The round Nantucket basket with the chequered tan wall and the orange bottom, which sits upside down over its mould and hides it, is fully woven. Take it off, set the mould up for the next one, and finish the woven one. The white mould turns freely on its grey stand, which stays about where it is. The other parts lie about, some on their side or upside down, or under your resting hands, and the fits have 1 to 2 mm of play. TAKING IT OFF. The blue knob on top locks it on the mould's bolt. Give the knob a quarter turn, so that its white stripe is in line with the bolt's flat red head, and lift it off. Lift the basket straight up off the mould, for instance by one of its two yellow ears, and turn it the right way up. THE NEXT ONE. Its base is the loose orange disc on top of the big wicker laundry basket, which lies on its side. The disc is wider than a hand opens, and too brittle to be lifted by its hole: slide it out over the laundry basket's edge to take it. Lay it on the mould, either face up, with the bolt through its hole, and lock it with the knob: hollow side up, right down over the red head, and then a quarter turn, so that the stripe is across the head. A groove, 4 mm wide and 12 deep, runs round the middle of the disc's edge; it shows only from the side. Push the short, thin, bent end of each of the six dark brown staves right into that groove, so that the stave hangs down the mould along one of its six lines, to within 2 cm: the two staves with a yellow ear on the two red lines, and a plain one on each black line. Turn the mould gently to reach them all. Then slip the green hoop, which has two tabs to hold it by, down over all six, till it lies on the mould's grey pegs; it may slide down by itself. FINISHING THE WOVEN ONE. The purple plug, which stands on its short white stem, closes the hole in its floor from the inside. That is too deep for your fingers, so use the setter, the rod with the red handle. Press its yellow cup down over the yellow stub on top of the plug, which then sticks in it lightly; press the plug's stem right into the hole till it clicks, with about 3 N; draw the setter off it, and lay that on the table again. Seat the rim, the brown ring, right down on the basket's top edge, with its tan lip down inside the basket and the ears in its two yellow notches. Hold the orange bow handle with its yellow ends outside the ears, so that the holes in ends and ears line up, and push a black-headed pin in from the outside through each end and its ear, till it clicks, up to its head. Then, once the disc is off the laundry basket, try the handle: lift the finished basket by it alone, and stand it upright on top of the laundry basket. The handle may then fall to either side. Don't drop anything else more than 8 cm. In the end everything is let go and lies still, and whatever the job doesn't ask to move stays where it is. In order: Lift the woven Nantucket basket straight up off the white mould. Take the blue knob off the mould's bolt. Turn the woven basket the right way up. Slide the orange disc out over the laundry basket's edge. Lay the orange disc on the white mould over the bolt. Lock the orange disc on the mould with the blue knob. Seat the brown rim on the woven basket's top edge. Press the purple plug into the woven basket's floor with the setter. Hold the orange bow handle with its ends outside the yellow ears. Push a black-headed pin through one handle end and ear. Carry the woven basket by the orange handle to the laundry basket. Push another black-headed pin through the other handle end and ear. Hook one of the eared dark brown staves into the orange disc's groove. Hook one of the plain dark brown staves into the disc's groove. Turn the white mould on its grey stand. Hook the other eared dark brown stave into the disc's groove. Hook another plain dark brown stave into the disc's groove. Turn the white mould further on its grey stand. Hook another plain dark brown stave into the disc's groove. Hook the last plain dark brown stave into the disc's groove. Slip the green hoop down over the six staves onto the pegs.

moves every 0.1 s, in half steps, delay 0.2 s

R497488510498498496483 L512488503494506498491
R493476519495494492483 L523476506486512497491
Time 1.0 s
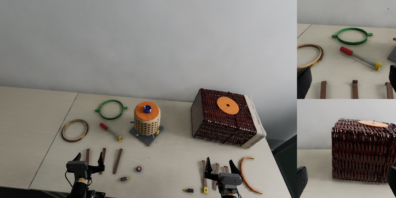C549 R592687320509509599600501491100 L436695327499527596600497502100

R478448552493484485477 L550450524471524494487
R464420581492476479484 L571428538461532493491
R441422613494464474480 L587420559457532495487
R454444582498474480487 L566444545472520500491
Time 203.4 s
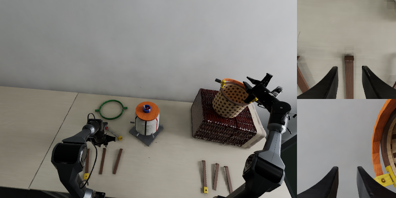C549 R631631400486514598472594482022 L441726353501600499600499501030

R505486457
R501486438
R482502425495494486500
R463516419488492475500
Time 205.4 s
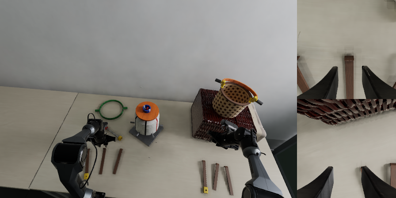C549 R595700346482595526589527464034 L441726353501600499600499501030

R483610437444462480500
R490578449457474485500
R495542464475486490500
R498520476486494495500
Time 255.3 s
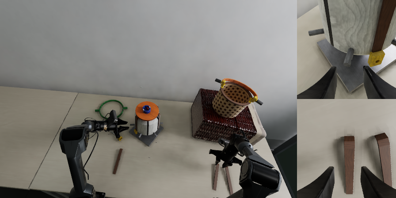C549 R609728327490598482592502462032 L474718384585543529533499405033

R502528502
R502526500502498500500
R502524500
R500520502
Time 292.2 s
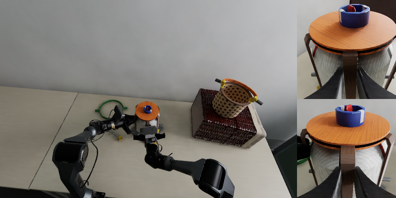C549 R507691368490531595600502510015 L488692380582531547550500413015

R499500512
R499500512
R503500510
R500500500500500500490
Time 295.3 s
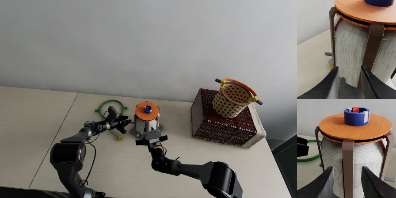C549 R508689363474527593596505526034 L476699384573540556563492423028

R535432465498452506500 L386570599465406513496
R547430460500460498500 L385564587467404511500
R561430465503472488500 L383558571471404510500
R574432470505484484500 L384552559475402510500
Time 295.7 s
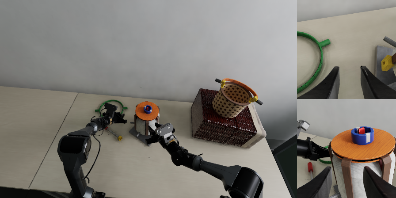C549 R513678361446523581584512552038 L462712401538559572592486463025

R569450478505494484500 L389544541481402510500
R557460485503500486500 L394538529485400509500
R531474489501502492500 L403530514489400511500
R513482491 L410526501489400513500
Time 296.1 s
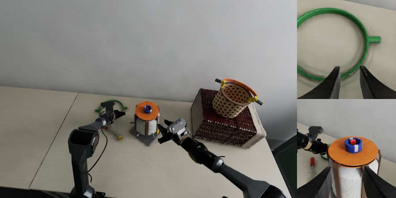C549 R524668358441527577580504560038 L449722410498570571598488515024

R501488492 L422522482491402511500
R500488494 L433518469495404510500
R498488494 L447510464497422510500
R497488492502498506500 L457500467499440510500
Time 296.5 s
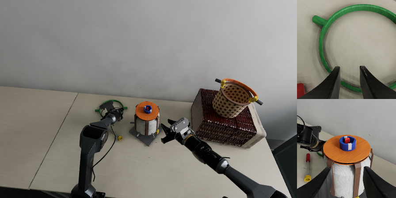C549 R527667358443529577581500559038 L441729412461573556578495562024

R498490494 L464492477499464508500
R498492494 L469488486499478508500
R498496496 L471486490498488506500
L473484492500492506500
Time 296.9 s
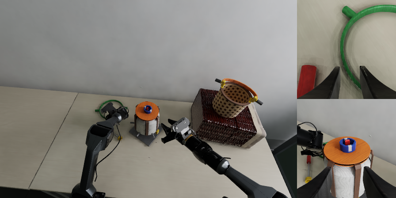C549 R527666357443528577581502559038 L439731408445573541558498581024

L473486494500492506500
R500504498 L473486494500492506500
R500504498 L475486494500494506500
L482488497
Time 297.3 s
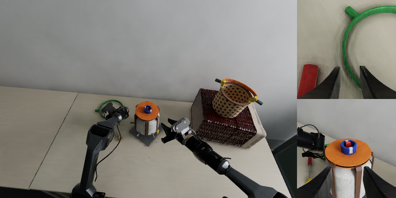C549 R527665357442527577580502560038 L438731408444572540556498583024

L486490501
L490492501
L496496498
hold
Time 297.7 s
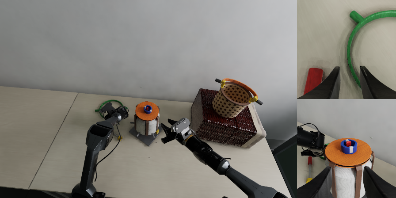C549 R527665357442527577580502560038 L436730407442571539555499584024

hold
hold
hold
hold
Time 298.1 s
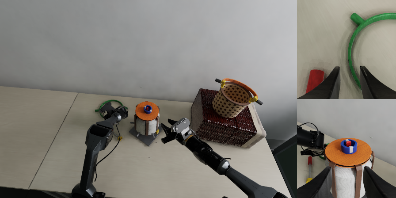C549 R527665357442527577580502560038 L436730407441571539555499584024

L496504502500500500495
L492508505500500500495
L483518513500500500494
L475528518
L479528520
L483528519
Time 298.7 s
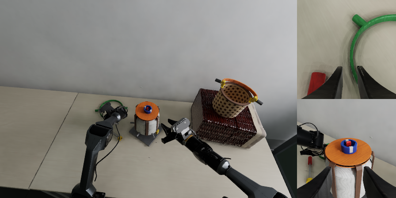C549 R527665357442527577580502560038 L434730408440571538554500584017

L490524521
L492522521
L491520519
L491518517
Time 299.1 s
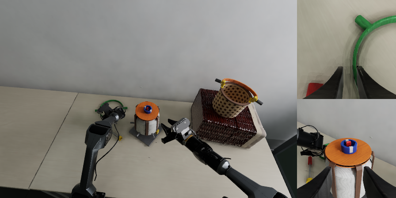C549 R527665357442527577580502560038 L430734409440571538554500584016

L491516517
L493518517
L495516516
L499514512
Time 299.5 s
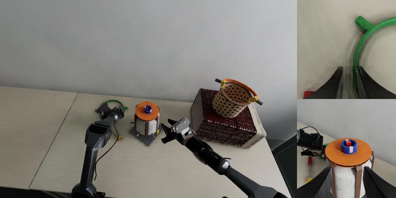C549 R527665357442527577580502560038 L428736410440571538554500584016

L501510510
L503508510
L503508510
L503506510
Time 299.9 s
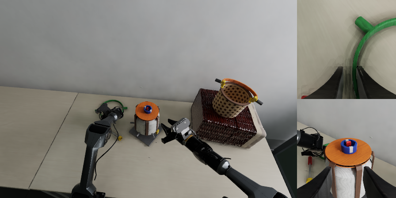C549 R527665357442527577580502560038 L428737411440571538554500584016

L503506508
L502504504
hold
hold
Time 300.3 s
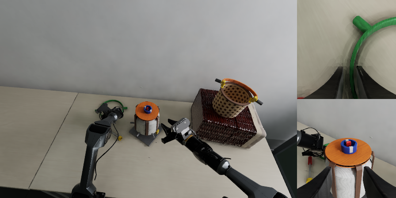C549 R527665357442527577580502560038 L428738412441571539554499584016

hold
hold
L500500500500500500484
L500500498500500500484
hold
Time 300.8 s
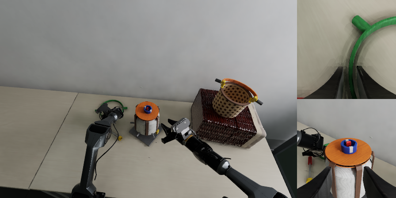C549 R527665357442527577580502560038 L428738412441571539554499584011

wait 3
L500490498
L500480498
L508456499500502498496
L514432501
L530408504504506496496
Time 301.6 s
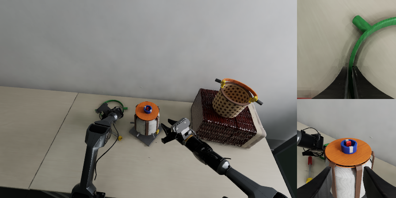C549 R527665357442527577580502560038 L428737412441571539555499583005

L545394506506510494496
L559384505505514492496
L566382503507518489496
L564382497505520490496
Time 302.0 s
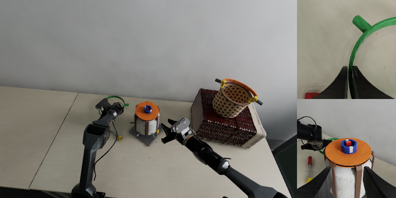C549 R527665357442527577580502560038 L432724413445572542559497581005

L559382491507522489496
L557380485505526490496
L557380479507528489496
L560384473505532492496
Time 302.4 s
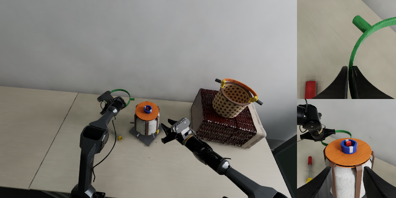C549 R527665357442527577580502560038 L441706414454573551568492573005

L564388469506536494496
L571396460504542498496
L577406454504546500496
L586420449502552504496
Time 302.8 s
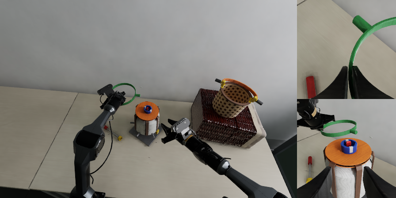C549 R527665357442527577580502560038 L449688410467572560579487560005

L596430448502556506496
L606444447501560510496
L612454445501564512496
L610468445501562512496
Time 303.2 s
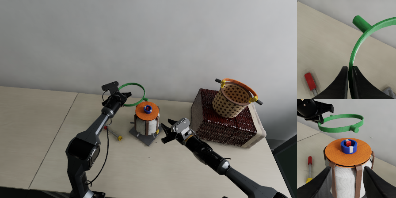C549 R527665357442527577580502560038 L462675402482572568593490535005

L608476445501560512496
L585482455501546510496
L565486465502534506496
L538488479502520502496
